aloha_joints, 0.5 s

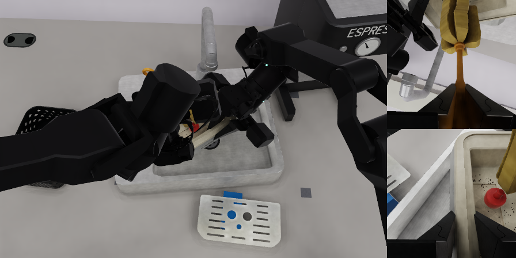R joints 23 141 111 -68 -44 -108, 358 -37 106, -36 59 -72, 79 60 10, 21. L joints -54 88 62 -10 -39 135, 345 53 258, 85 -11 -52, -5 96 -27, 12. Camera -4 -6 710, 52 2 -85, 4 -100 0
[-0.949, 1.536, 1.079, -0.178, -0.681, 2.354, 0.15, 0.401, 2.465, 1.941, -1.192, -0.767, -1.887, 0.26]

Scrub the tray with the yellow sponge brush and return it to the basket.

[-0.939, 1.749, 1.166, -0.048, -0.675, 2.355, 0.00, 0.400, 2.473, 1.946, -1.196, -0.765, -1.891, 0.00]
